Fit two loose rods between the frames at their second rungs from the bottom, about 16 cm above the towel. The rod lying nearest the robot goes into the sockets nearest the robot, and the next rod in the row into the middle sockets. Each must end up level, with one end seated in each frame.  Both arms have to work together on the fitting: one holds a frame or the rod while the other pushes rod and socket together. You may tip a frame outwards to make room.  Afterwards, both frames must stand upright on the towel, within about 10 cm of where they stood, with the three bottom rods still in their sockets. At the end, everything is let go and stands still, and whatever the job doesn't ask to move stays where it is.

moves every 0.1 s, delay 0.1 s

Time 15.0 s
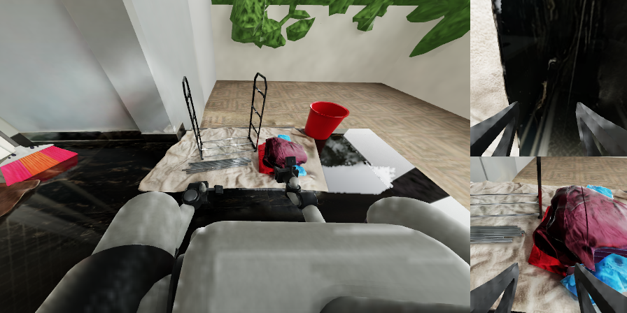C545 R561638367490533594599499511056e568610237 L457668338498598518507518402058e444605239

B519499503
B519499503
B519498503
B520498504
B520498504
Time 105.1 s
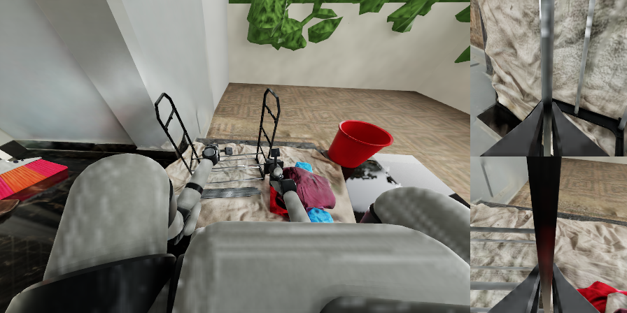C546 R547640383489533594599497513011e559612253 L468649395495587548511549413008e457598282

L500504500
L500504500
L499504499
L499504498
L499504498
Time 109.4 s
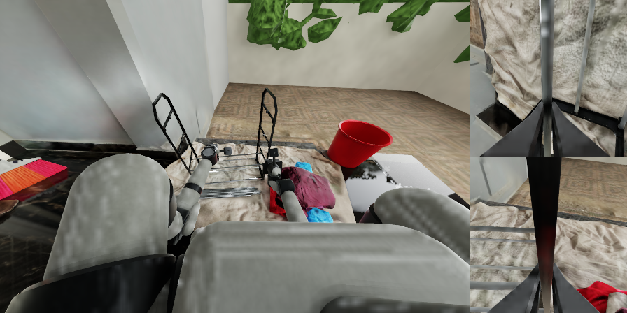C546 R545640383489533594599495513011e558612253 L467649395495588548511548413008e457598281

hold
L500501499
L500500500
L501499501
L501500501
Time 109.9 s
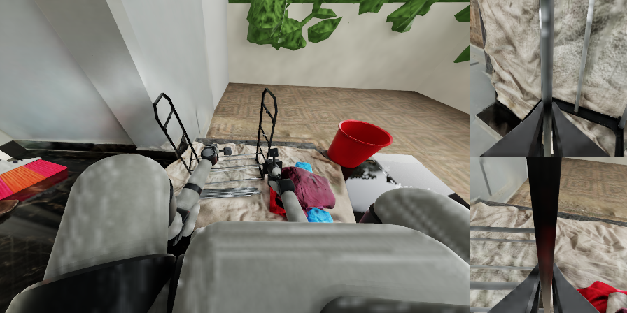C546 R545640383489533594599495513011e558612253 L466649395495588548511548413008e457598281

L502500502
L502500502
L502501501
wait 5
L500501501500500500514
L499501500500500500513
L500501500500500500511
hold
R499501500 L501489494
R498501500500500499490 L502477487
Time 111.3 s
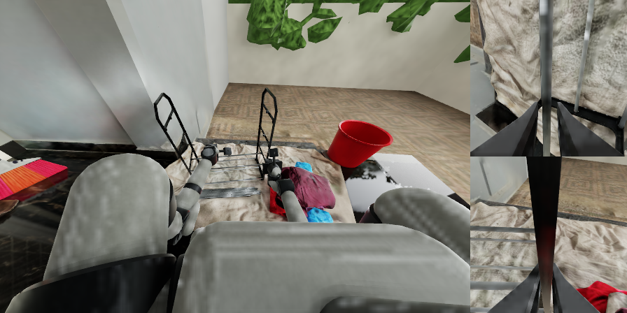C546 R545640383489533594599495513011e558612253 L467649394495588547512548413019e456598280

R497501500500500498490 L500476477504501501500
R496501500 L499486468505501502500
R498501500 L498501472
R498500500500500498490 L498505471503500502500
R497501500 L498499468508500502500
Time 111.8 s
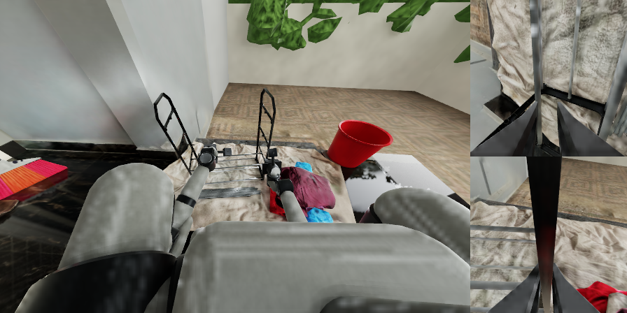C546 R545640383490533594599493513011e557612253 L466639383494584553511554416019e450603267

R498501500e493502499 L500501462510501502500
Re492502499 L499508472504501501500
R498501500 L494507474505500502500
L490501473511500502500
L489504471510500502500
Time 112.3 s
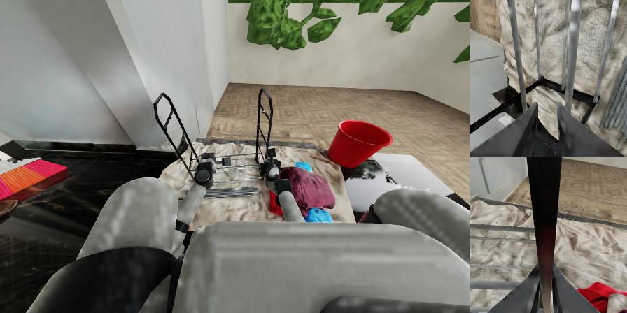C546 R544640383491533594599492513011e556612253 L465638369492574567509568427019e447606250

L481516477508501502496
L474516487511501501500
L469515490511500502500
L473519490510501502500
L471519491511501501500
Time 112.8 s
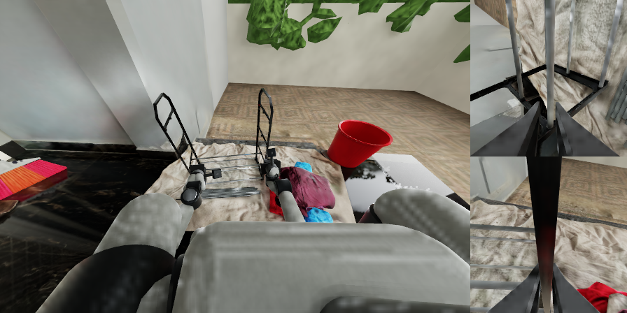C546 R544640383490534594599492513011e556612253 L453644363490562578506579439016e444606237

L469518492511500501500
L482513494506500501495
L483512495507501501493
L476511497511501501495
L465517494512500502500
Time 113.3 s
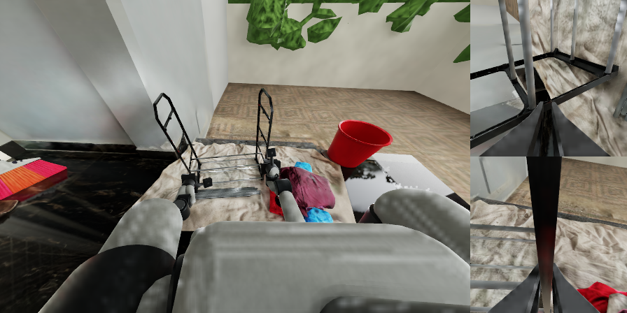C546 R544640383490534594599492513011e555613252 L438652360489546588504589454007e443605233

Re495502499 L482511496507501500500
Re495502498 L484507503506500500500
L482504511509501501500
L484505507506500501500
L497499513503500500500
